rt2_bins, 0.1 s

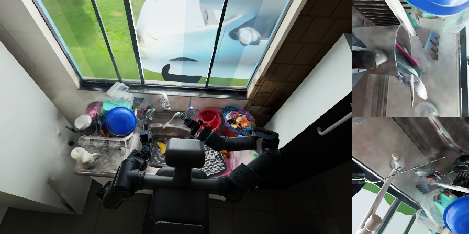R 453 17 386, 72 64 -28, -15 53 83, 4. L 468 266 170, 97 17 -16, 17 -99 0, 23. Camera -182 21 1385, 53 2 -85, 7 -100 1

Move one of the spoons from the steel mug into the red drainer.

0 127 118 129 120 130 126 255 128 128 128 128 128 128 216
